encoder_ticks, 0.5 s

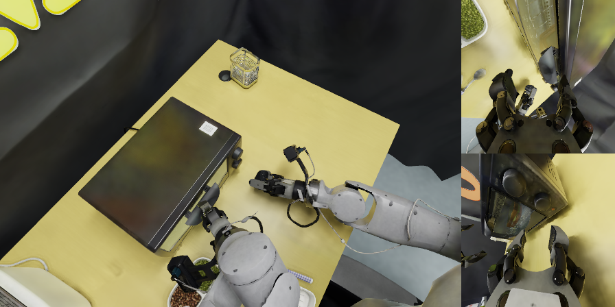R joints -109 -83 85 -106 -34 -4 7, 407 -170 82, 94 25 -24, -3 -62 -78, 47. L joints 6 -63 6 -111 -122 14 68, 426 2 185, 54 -19 -82, 77 -28 57, 83. Camera 327 67 765, 25 -36 -90, -83 -56 0
807,1107,3021,845,1656,1997,2127,47,2118,1329,2118,784,660,2212,2825,83

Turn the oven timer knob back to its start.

891,1051,3037,985,1675,1900,2005,49,2118,1329,2118,784,660,2212,2825,84
